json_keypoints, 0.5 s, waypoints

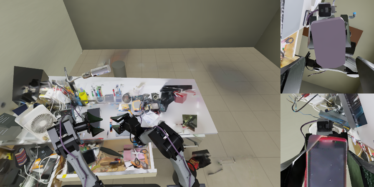R 388 196 110, 62 77 -17, -33 6 -94, 65. L 361 267 125, 43 -88 -20, 30 -7 95, 85. Camera -88 14 886, 69 -1 -73, -3 -100 -1
{"right": {"points": [313.3, 104.1, 130.2, 401.9, 193.5, 149.9, 373.6, 198.5, 69.8]}, "left": {"points": [309.7, 372.9, 148.1, 377.3, 263.8, 174.7, 345.5, 270.7, 74.3]}}

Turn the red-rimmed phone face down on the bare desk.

{"right": {"points": [313.3, 104.2, 130.3, 395.0, 194.8, 130.6, 380.4, 197.4, 89.1]}, "left": {"points": [272.4, 342.9, 164.0, 361.0, 247.3, 179.6, 325.7, 257.4, 79.9]}}
